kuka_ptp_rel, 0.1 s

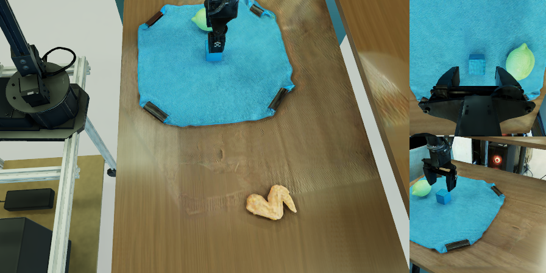R joints 17 7 13 1 68 14, 305 91 60, 1 2 -100, -5 100 2, 55. Camera 285 -350 530, 0 45 -89, 100 -1 -1

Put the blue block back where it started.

PTP_REL {A1 0.07, A2 -0.02, A3 0.50, A4 -0.04, A5 -0.71, A6 0.53}
GRIP(56.0)
